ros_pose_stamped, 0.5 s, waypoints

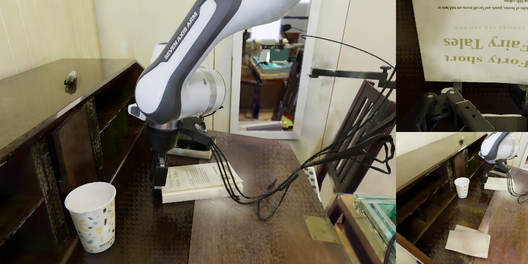R 596 -193 15, 16 5 -99, -28 96 0, 60. Camera 443 396 428, 7 -91 -41, -100 -8 0
pose: {position: {x: 0.5963, y: -0.1927, z: 0.0145}, orientation: {x: -0.139, y: 0.987, z: 0.012, w: 0.084}}
gripper: {position: 0.0604}

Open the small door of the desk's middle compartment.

pose: {position: {x: 0.5947, y: -0.1909, z: 0.0154}, orientation: {x: -0.136, y: 0.987, z: 0.012, w: 0.082}}
gripper: {position: 0.0597}
